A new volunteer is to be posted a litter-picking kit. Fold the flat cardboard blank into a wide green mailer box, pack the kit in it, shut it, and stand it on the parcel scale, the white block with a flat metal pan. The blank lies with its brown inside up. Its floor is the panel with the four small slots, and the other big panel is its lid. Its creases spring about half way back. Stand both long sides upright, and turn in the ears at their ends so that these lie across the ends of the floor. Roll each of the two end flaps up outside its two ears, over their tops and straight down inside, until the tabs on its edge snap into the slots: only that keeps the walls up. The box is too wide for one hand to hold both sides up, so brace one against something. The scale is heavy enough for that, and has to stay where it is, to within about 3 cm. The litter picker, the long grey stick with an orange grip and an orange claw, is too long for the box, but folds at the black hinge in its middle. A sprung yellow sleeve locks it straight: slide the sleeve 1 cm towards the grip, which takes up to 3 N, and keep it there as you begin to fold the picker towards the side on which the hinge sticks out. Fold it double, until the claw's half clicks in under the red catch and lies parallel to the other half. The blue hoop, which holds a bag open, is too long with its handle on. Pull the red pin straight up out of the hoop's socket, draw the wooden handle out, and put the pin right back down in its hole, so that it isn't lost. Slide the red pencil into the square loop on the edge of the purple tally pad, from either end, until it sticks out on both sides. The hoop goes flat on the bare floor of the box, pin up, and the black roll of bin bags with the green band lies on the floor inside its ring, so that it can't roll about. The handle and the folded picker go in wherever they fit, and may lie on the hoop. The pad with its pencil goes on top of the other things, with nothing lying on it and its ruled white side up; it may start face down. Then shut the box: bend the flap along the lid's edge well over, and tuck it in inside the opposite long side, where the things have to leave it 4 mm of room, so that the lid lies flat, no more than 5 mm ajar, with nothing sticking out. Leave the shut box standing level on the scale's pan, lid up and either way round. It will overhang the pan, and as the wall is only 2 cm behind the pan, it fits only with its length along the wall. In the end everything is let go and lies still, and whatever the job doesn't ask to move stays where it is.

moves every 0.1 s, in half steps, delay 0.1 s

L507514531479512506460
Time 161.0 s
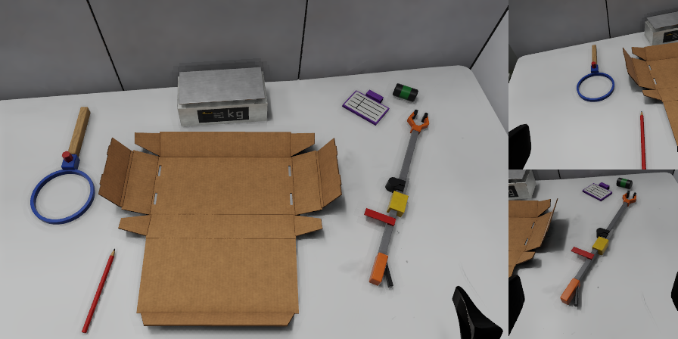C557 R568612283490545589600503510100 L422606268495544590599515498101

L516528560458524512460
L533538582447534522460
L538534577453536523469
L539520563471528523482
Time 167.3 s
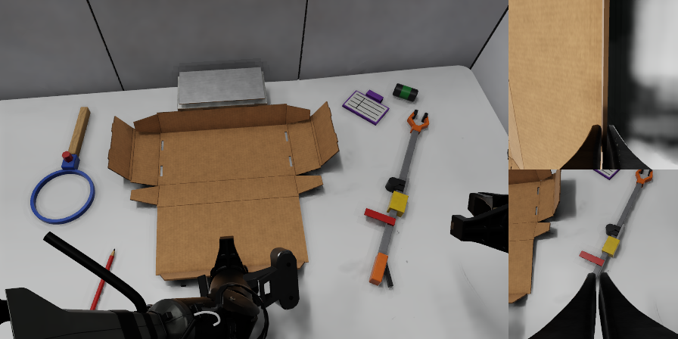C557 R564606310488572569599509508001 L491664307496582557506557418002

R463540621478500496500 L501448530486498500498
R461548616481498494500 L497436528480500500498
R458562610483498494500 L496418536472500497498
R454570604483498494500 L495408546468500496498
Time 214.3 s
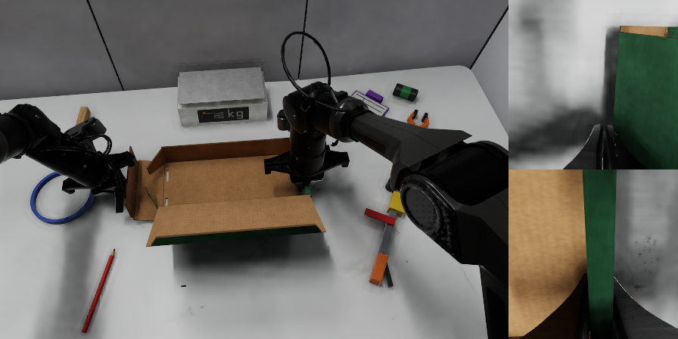C557 R523668349501600500600499509008 L444665343547588503588453510000

L525492497495490487500
L523484496496492481500
L529472495491486473500
L535460496485480468500
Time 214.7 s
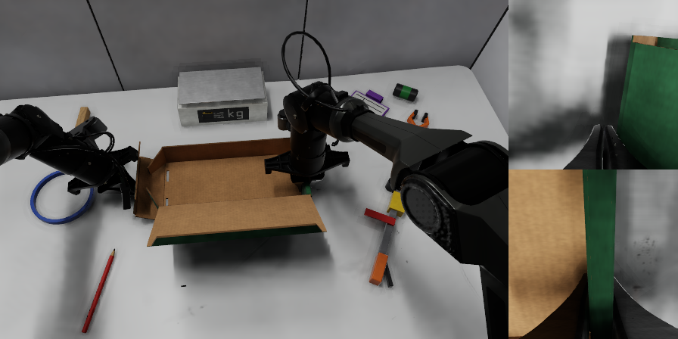C557 R523668349502600500600499509008 L447664344552585505584448518000

L529468495488484477500
L521480494491492487500
L513488493497498494500
L511490493
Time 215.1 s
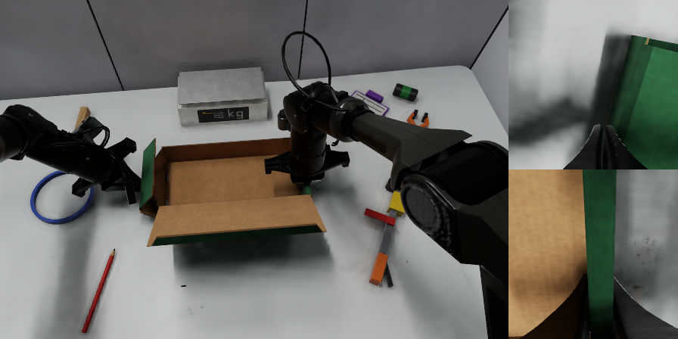C557 R523668349502600500600498509008 L450661344560580506576441527000

L511490493
L511490493
L511492493
L509494495
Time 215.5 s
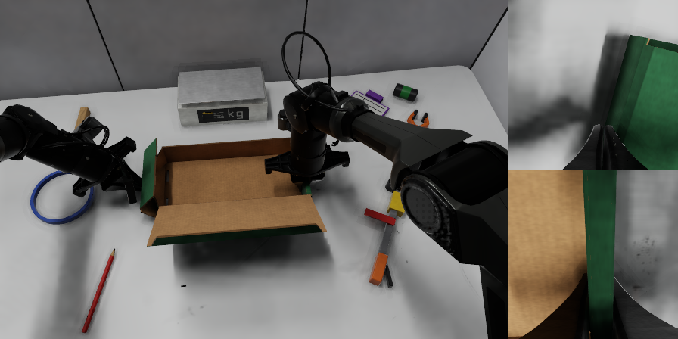C557 R523668349502600500600498509008 L450661344561579506575440528000

L507494495
L504496496
hold
hold
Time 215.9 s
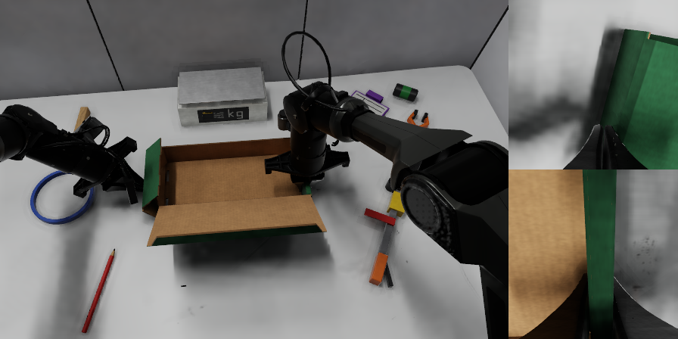C557 R523668349502600500600498509008 L451660344561579505575440528000

hold
hold
L507490493492490499540
L514480483484480498540
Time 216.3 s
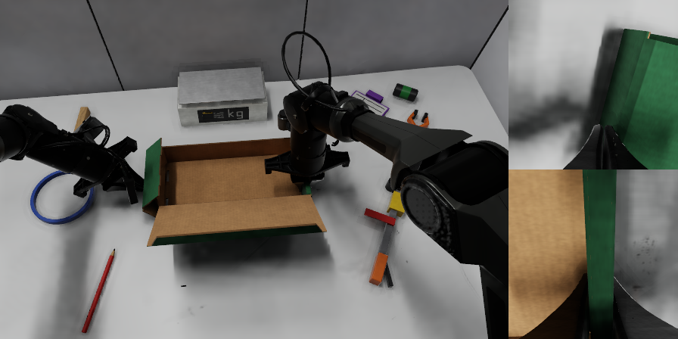C557 R523668349502600500600498509008 L451660343561579505575440528005

L527480489486482498540
L536482500494488499530
L540494506498494500516
L535502510500496502505
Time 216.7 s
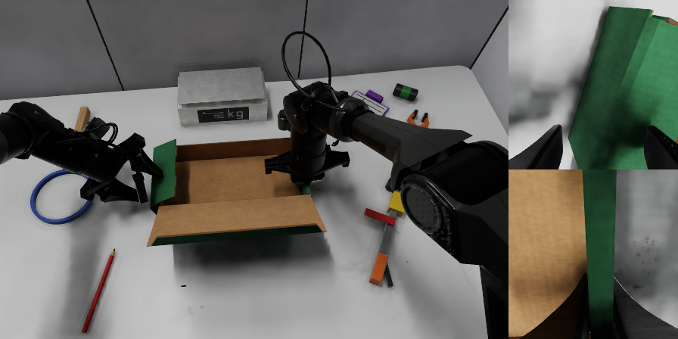C557 R523668349502600500600498509008 L457656341562578504572441537057

L525512513501494506500
L518518518503494510500
L508520519501494526500
L502522518500494540500
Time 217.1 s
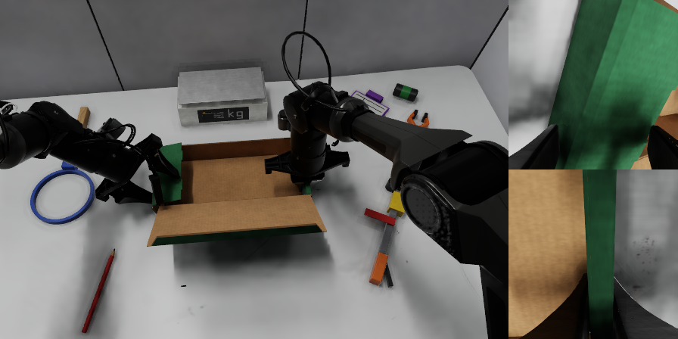C557 R523668349502600500600498509008 L463656341560580503573443537060

L498526518498494556492
L492528519499494566492
L486530519498494570491
L484532518498494570494
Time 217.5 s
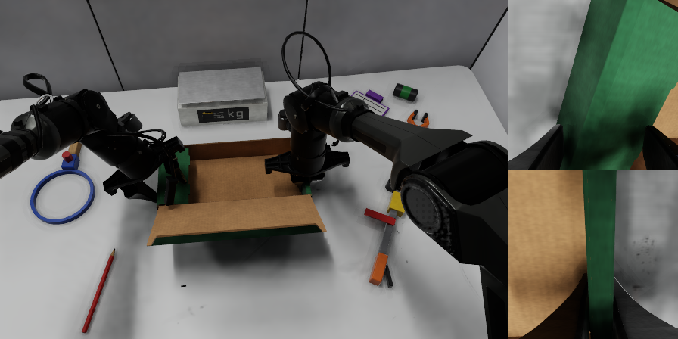C557 R523668349502600500600498509008 L464658341539592500585464537054

L480536518500494558494
L476540515499494546500
L472538513501494528500
L471542511500496516500
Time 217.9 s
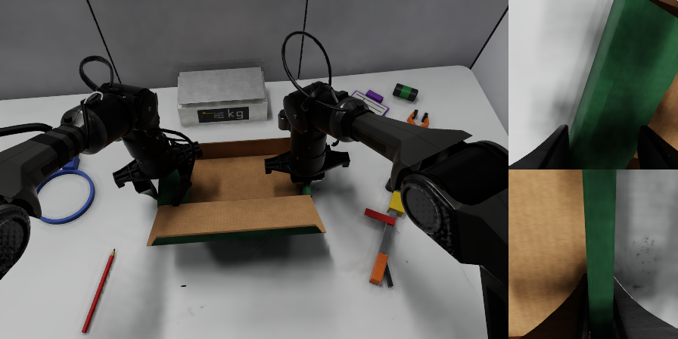C557 R523668349502600500600498508008 L463660342506600498592495539046

L471544509498498516500
L469546509498498522500
L469544507497498530500
L475544503495498532500
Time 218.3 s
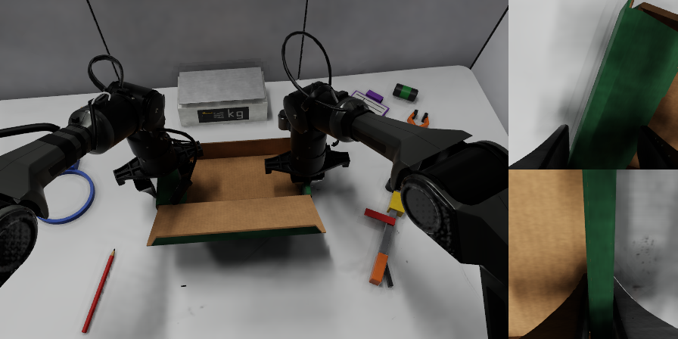C557 R523668349502600500600498508008 L462660343500600500592500540046

L478542500493500523481
L480540498494500515481
L484536496495498510490
L488536497495500508500
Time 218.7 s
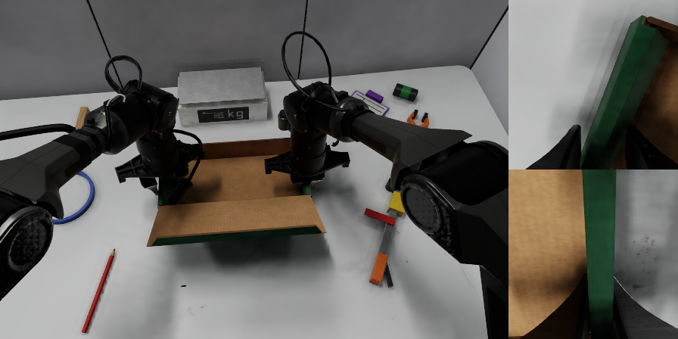C557 R523668349502600500600498508008 L460661344490600500591509540029

L488536497495500506500
L490536497495500506500
L490536497495500506500
L490536497495500506500
L490534497495500506500
L490534497495500506479
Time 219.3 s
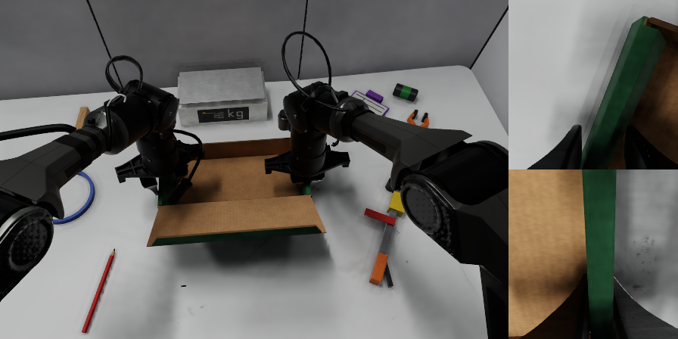C557 R523668349502600500600498508008 L460661344490599500591509540028

L490534497495500506479
L494534497496500504487
L494532495496498504487
L494532495496498504487
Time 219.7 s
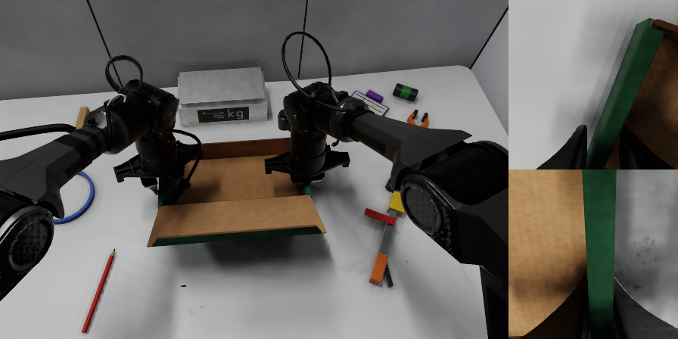C557 R523668349502600500600498509008 L459661343488599500591511539021

L494534495
L494532495
L496532496
L494534495
L494534495
L496532496
L496532496
L494534495
L498516498496498504514
L500498500496498504511
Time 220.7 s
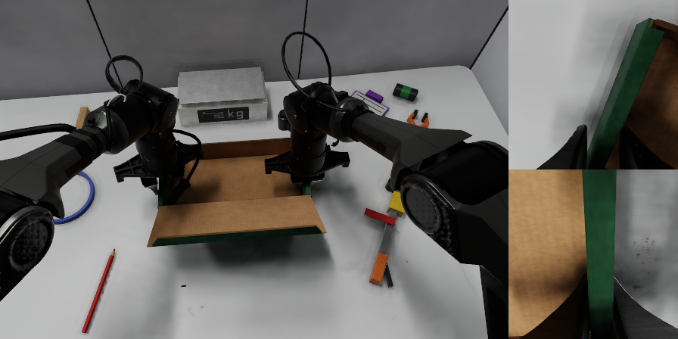C557 R523668349502600500600498509008 L459661344488599499591511539022

L501498506500500502507
L502488516506500501500
L501482526510500501500
L500480532514502500500
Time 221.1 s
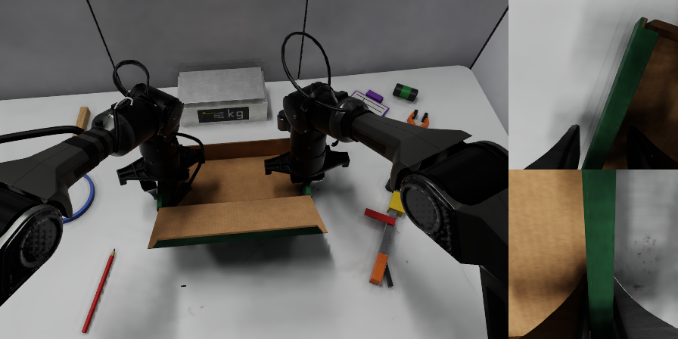C557 R523668349502600500600498509008 L460664343486599497591514538031

L501490530514500500500
L501500526512500497500
L499506524510500497500
L502512522510500497500
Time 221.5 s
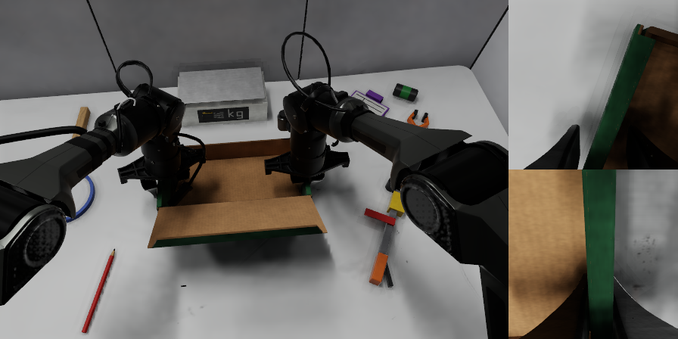C557 R523668349502600499600498509008 L459664344485599498591515538031

L502510520508498497500
L502504520508498497500
L504500519508498497500
L504496519508498497500
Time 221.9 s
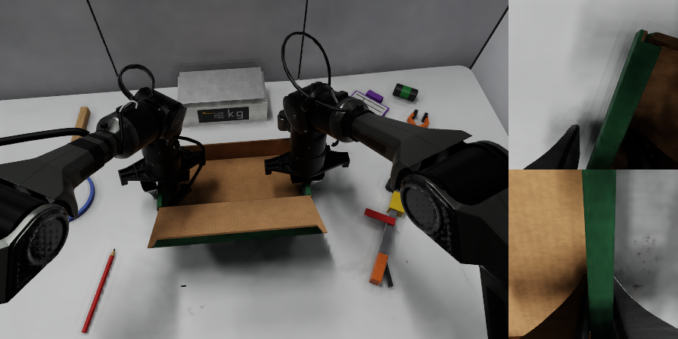C557 R523668349502600499600498509008 L459666344484599499592515537031

L504494519509498495476
L504494519509498495476
L506494517509496495486
R496500498 L503496512508488497488
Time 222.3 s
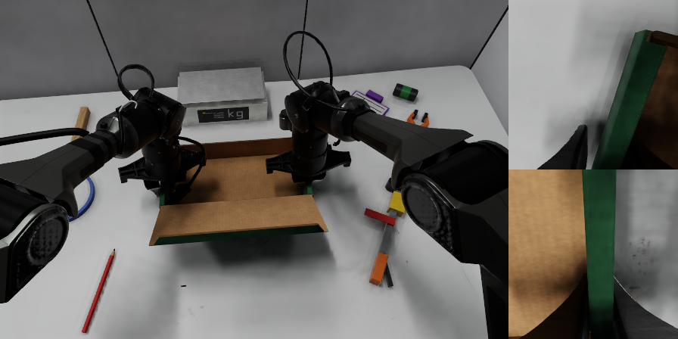C557 R524668349502600500600498508008 L459666345485599500593515533020

R496500498 L503496512508488497488
R496500498 L503496512506488497488
R496500498 L503496512506488497490
R496500498 L503496512506488497490
R496500498 L503496512506488497490
L503496512506488497490
L503496512506488497490
L503496512508488497490
L503496512508488497490
L503496512506488497490
L503492512506486497519
L503490510506488497519
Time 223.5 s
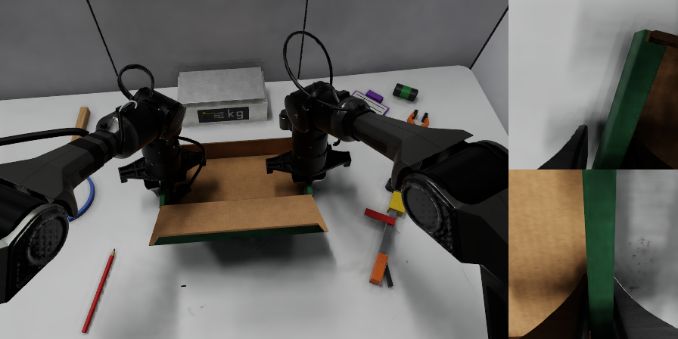C557 R524668349502600500600498508008 L459666345485599500593514534023

L503490510506490497512
R506500503 L501488510
R506500503 L501488508
R506500503 L501488508
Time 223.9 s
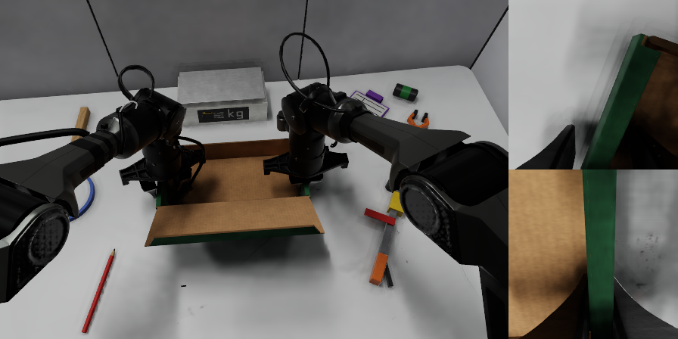C557 R523668348502600500600498508008 L459667346485599500591514539037

R506500503 L501488508
R506500503 L501488508
R506500503 L501488508
L501490508
L501490506
L501490506
L502492504
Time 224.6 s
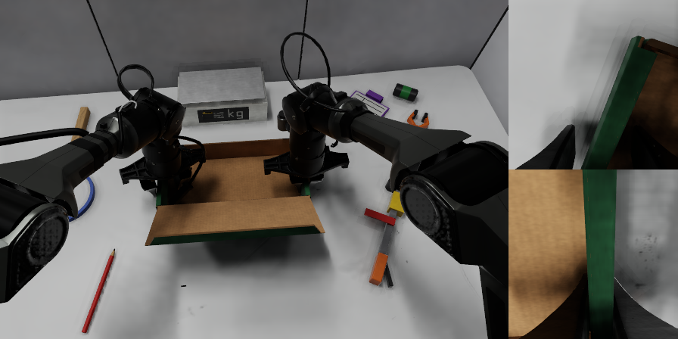C557 R523668348502600500600498508008 L459666346486599502591513539037

L500496502
L498498498
hold
hold
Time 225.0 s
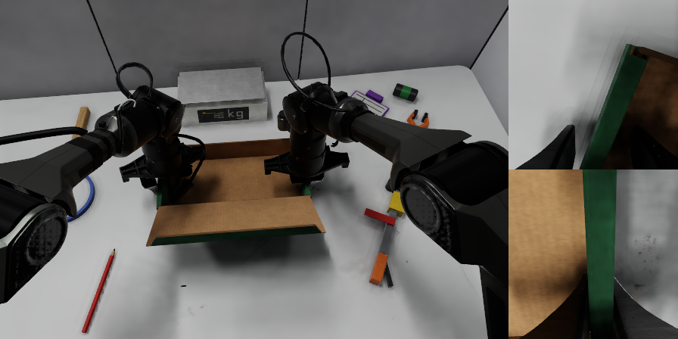C557 R523668348502600500600498508008 L460666347486599503591512539037

L498502498
L498504498
L498502498
R500500500502500500528 L498502498
R500500500502500500528
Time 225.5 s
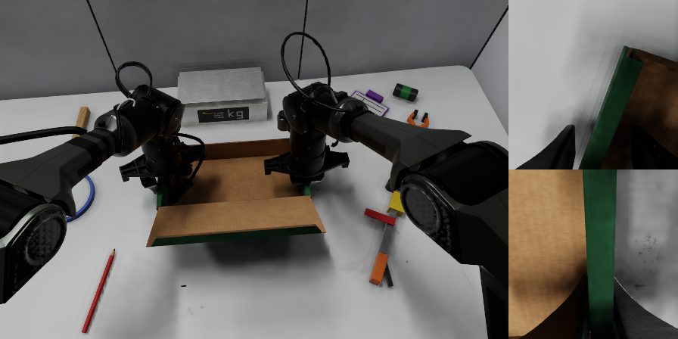C557 R523668348502600500600498509012 L460665347486599503591511539037

R498470500506500503519 L500468498508500499500
R498442502511502505500 L504432498517500496500
R500420504515502508500 L504408498523500492500
R501408506519502510500 L506398501527500491500
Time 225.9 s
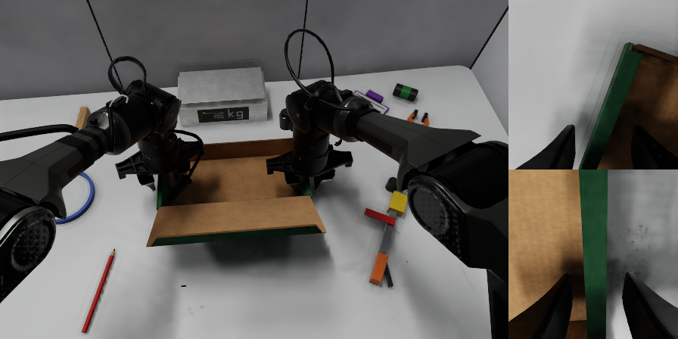C557 R524664348501600501600499509034 L460659347488599507592508539037

R542424505523508507515 L461434508523512494500
R582442503526514503515 L414468517518522500500
R616458507530520501507 L370500528516532504500
R631464512534522500500 L347512533513534506500
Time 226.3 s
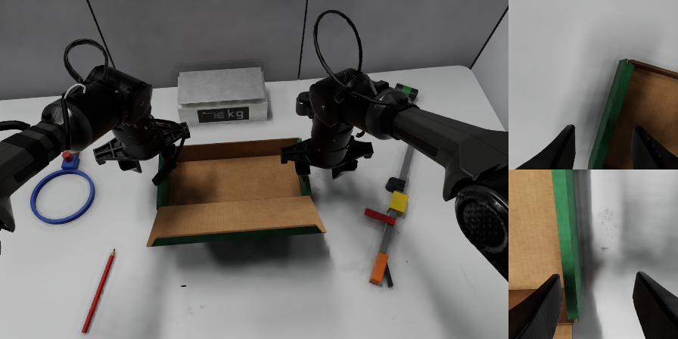C557 R531653346498599512600501506049 L453648348493598520594500533037

R635464513536522500500 L345514533513538506500
R635462515536522498500 L350514532514540504500
R589470514528516499500 L352512532514540504500
R543478515518508500500 L352512532514540504500
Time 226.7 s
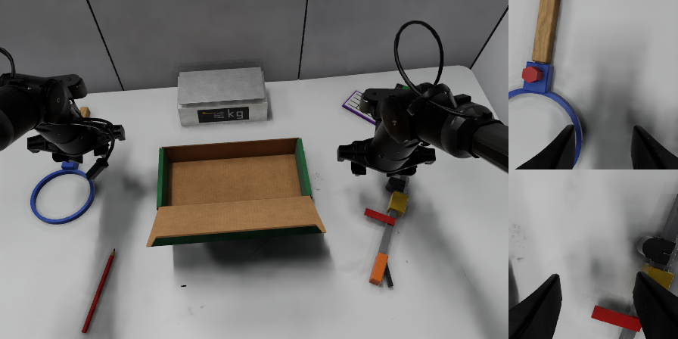C557 R553649346502596527600500494049 L426650354496596528599500514037

R511484513510504501500 L403510522508526503500
R501486512508502503500 L455512511504514502500
R499488510506502503500 L495510506
R499488510506502501500 L508508505
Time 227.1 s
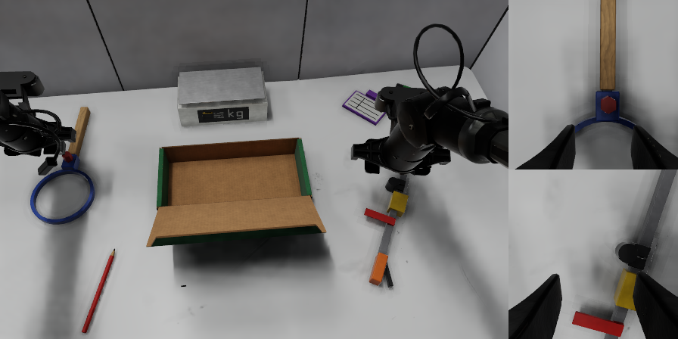C557 R557648347502595531600500493049 L410651357499595532600500501037

R499490508 L508508503
R499492508 L506508503
R499494506 L506506503
R499494506 L504506502
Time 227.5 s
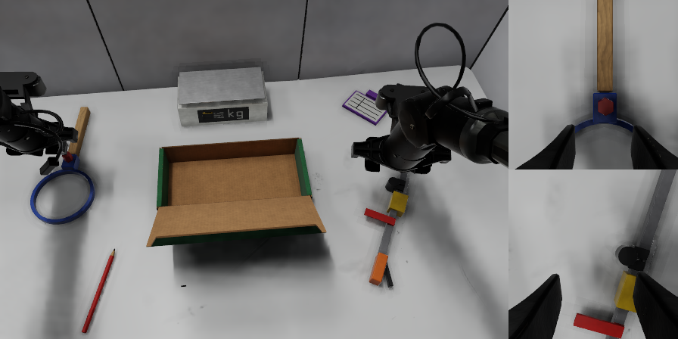C557 R557648347502595532600500492049 L411651357500595532600500500037

R500496504 L502502500
R500498502
hold
hold
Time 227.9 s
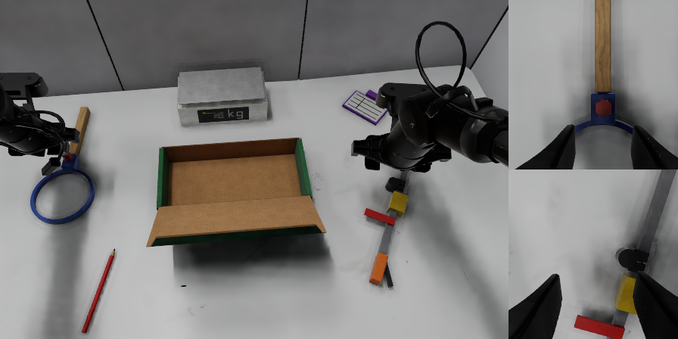C557 R557647348502595533600500492049 L411652357500595532600500500037

L501526506500502500500
L504552515
L504568519
L504568521
L500542514
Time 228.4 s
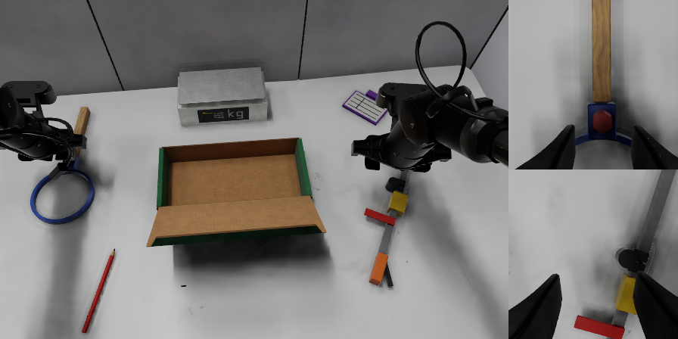C557 R557647348502595533600500492049 L411658359500595532600500499037

L499516510
L499500506
L500496504
hold
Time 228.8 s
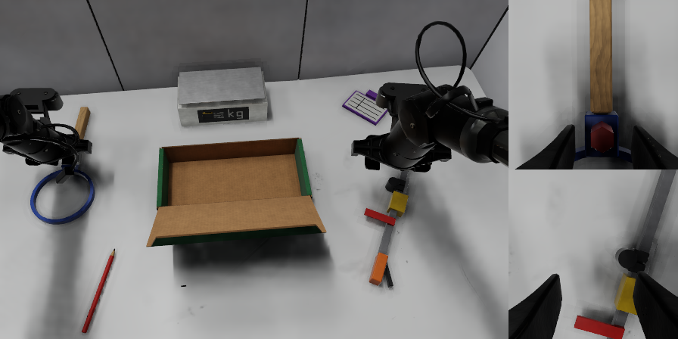C557 R557647348502594533600500492049 L411664360500595532600500499037

hold
L500498502500502500471
L500498500500502500471
L500500500500502500485
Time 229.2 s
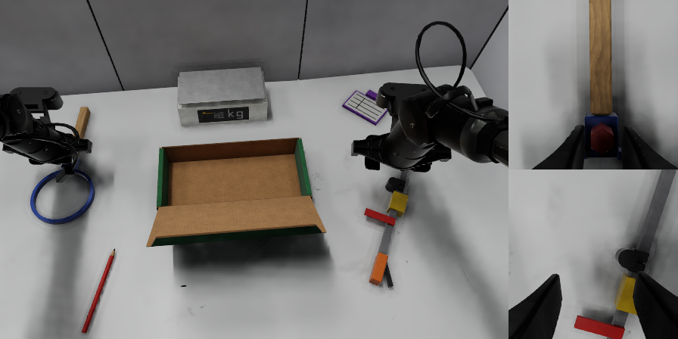C557 R557647348502594533600500492049 L411663361500595532600500499024

hold
hold
hold
L498502498500500500504
hold
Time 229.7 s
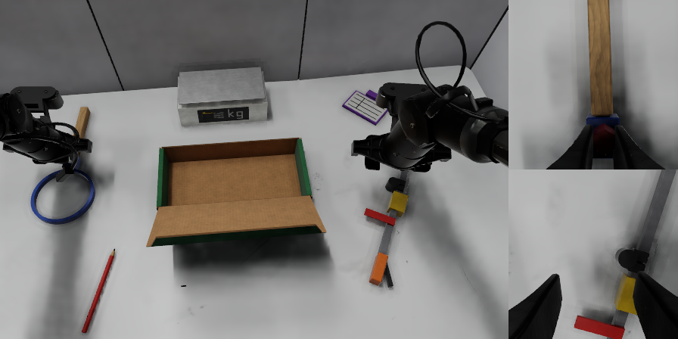C557 R557647348502594533600500492049 L412663361501595532600500498013

L498488498
L498472498
L498460498
L498448498
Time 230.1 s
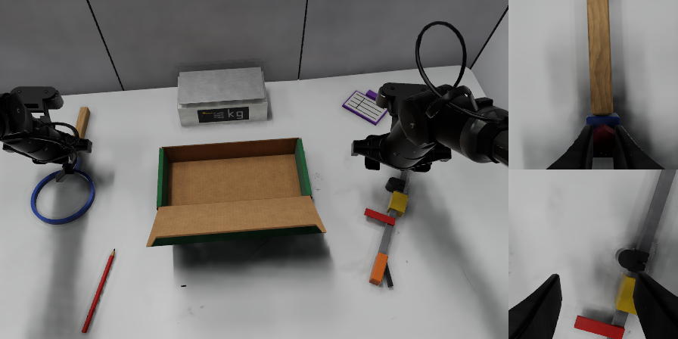C557 R557647348502594533600500492049 L412663361501595532600500498013

L498456500
L498470500
L497492453
L498504407
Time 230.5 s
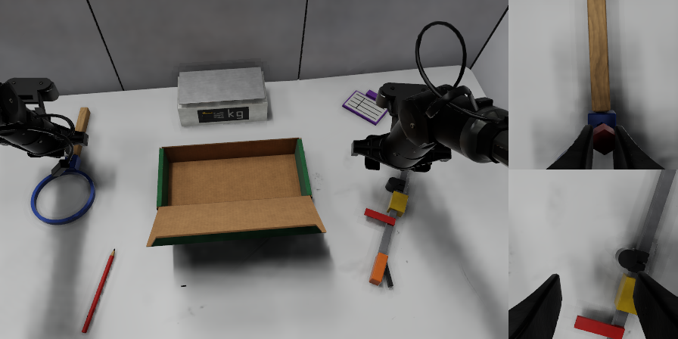C557 R557647348502594533600500492049 L412658361501595532600500497013

L497524379
L495538377
L494530395504498500500
L494514411
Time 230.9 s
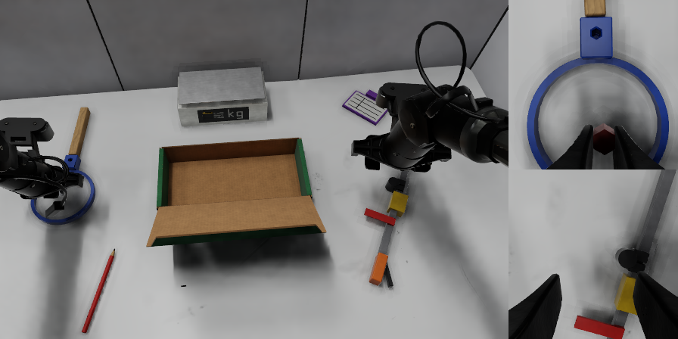C557 R557647348502594533600500492049 L413663340501595531600499497013

L496500431
L498500441
L498500447
L498500449
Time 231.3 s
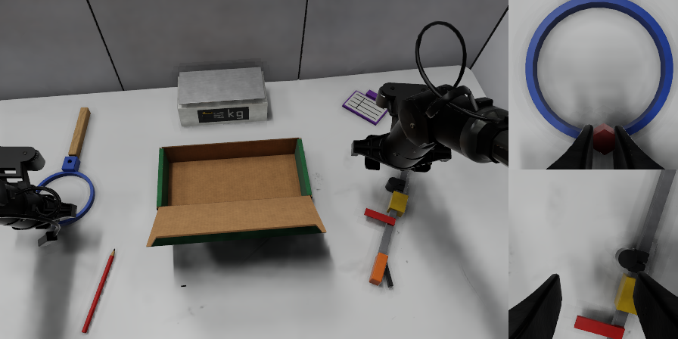C557 R557647348502594533600500492049 L412664330501595532600499498013

L498500466
L498500482
L499498490
L499498492
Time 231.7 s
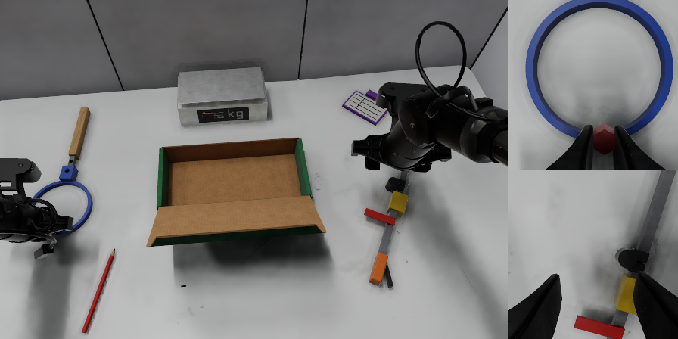C557 R557647348502594533600500492049 L412664324501594533600499498013

L499478524
L498456554
L499456586
L499470599
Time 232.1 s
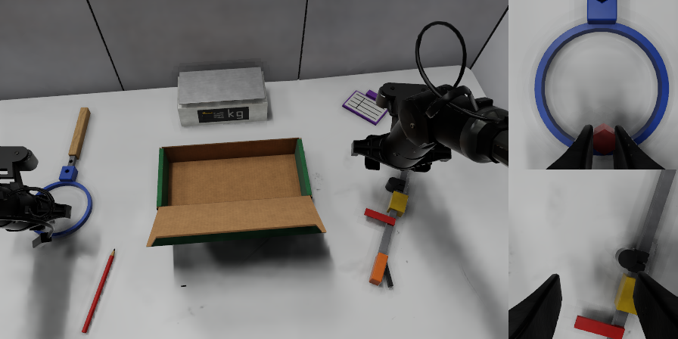C557 R557647348502594533600500492049 L412660328501594534600499499013

L503490601
L503500601
L503504565
L503506527
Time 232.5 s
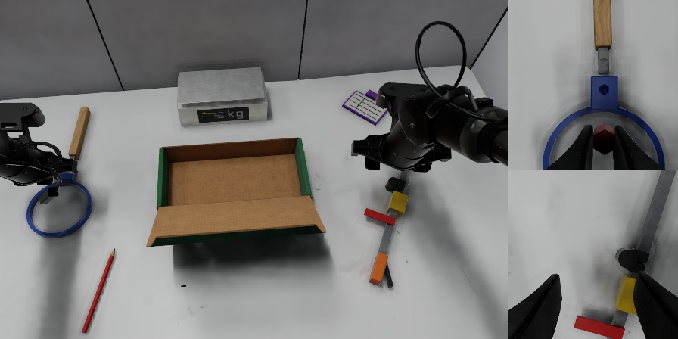C557 R557647348502594533600500492049 L411656346501594534600499499013

L504506502
L502504498
hold
hold
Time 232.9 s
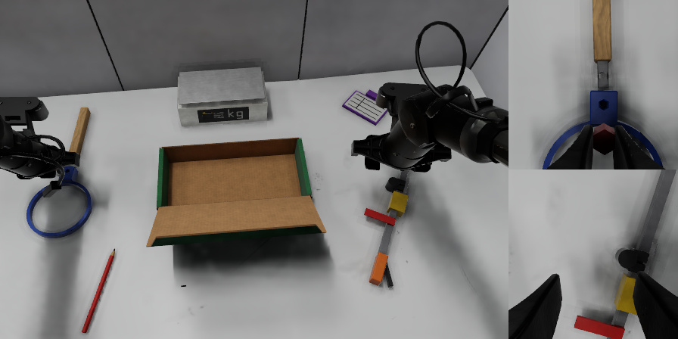C557 R557647348502594533600500492049 L411657349501594533600499499013

hold
hold
hold
hold
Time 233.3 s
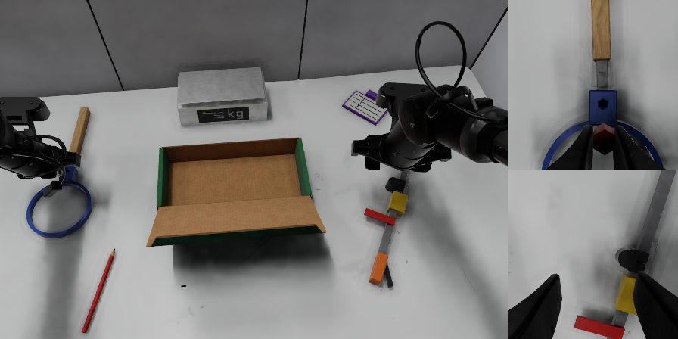C557 R557647348502594533600500492049 L412657349501595532600499498013

hold
L502500518
L502500534
L503500528
L500500514
hold
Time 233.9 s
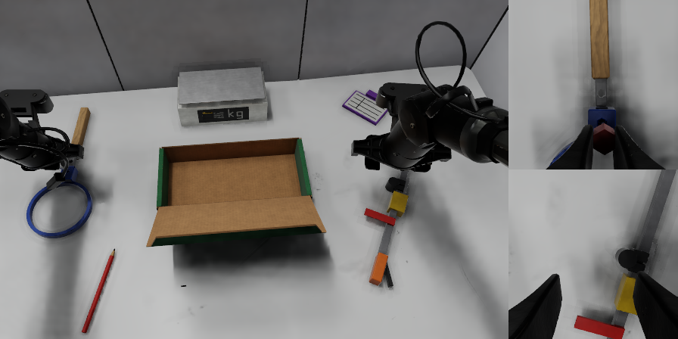C557 R557647348502594533600500492049 L412657354501595533600500498013

hold
L500506500
L500512500
L500516500
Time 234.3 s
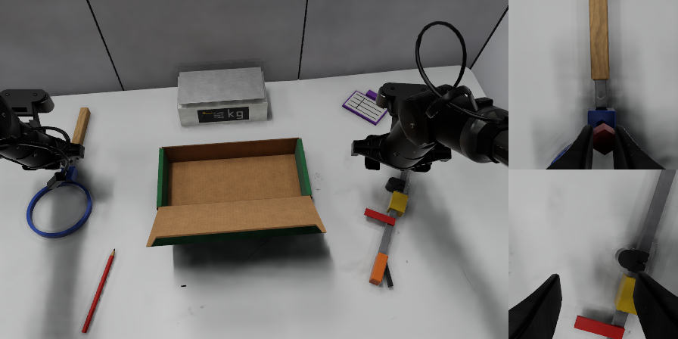C557 R557647348502594533600500492049 L412658354501595532600499498013

L500516500
L500520500
L500524500
L500528500
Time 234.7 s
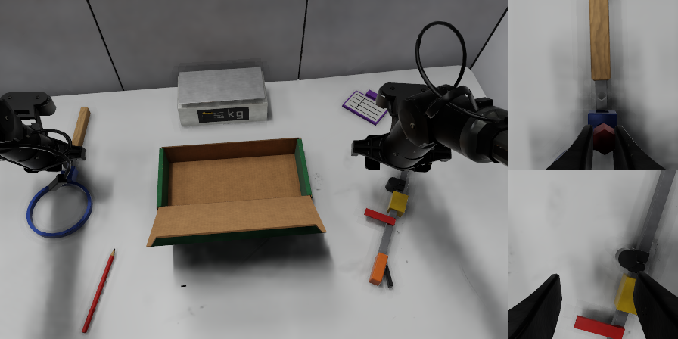C557 R557647348502594533600500492049 L412660354501595532600500498013

L500528500
L500518500
L500510500
L500504498
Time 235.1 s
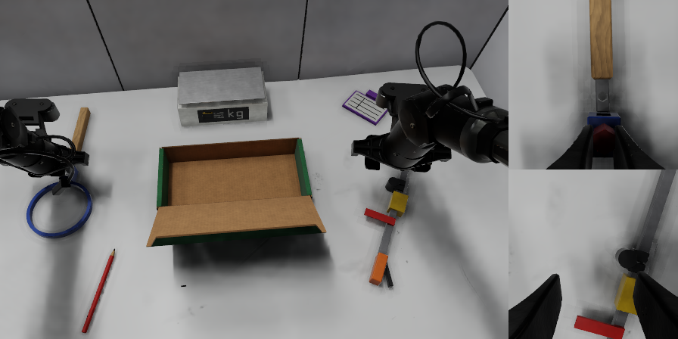C557 R557647348502594533600500492049 L412663354501595532600500499013

L500504498
L500504498
L500504498
L500504498
